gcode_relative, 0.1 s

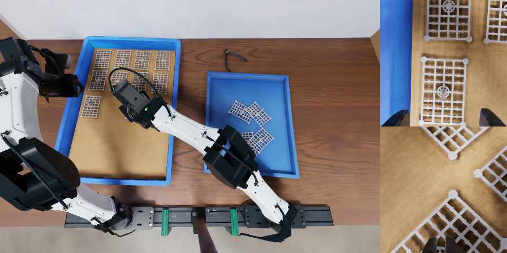R 397 246 100, 51 46 -72, 67 -74 0, 3. L 407 414 193, 42 -3 -91, -3 -100 2, 43. Camera 55 28 794, 34 0 -94, 0 -100 0

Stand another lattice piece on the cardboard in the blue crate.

T1 G91 G1 X0.0 Y0.0 Z0.0 A0.0 B0.0 C0.0 S0.0
T2 G91 G1 X0.0 Y0.0 Z0.0 A0.0 B0.0 C0.0 S44.4
